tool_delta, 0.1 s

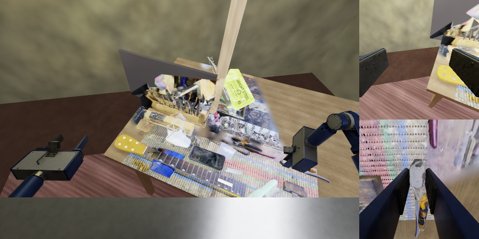R 479 717 308, 1 100 0, 40 0 92, 21. L -394 551 328, 0 38 92, 100 2 -1, 86. Base. Camera 761, 0 79 61, 100 0 0

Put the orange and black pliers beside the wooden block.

R501501508500500500479 L500500500
